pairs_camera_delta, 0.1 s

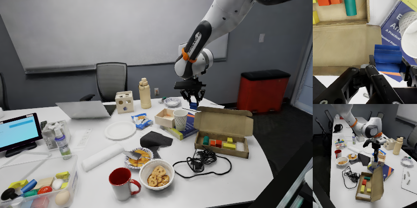R 217 0 922, 22 84 50, -88 -6 48, 39. Camera 615, -8 -91 -42

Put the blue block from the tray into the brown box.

position x=+79 y=+57 z=-46 rotation rx=-1.1 ry=-4.9 rz=-1.0 grip=-39
